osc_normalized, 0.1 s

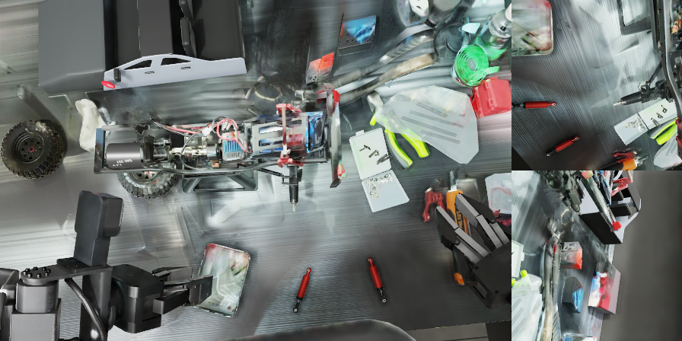R 225 -247 161, 85 38 -36, 41 -91 -1, 25. L 173 102 157, 12 -63 -76, -37 -74 56, 33. Camera 144 -24 852, 24 4 -97, -10 -99 -7

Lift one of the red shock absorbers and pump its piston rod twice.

[-0.003, 0.012, -0.004, 0.004, -0.011, 0.009, 0.55, -0.002, -0.028, -0.021, 0.027, 0.026, -0.010, 0.39]
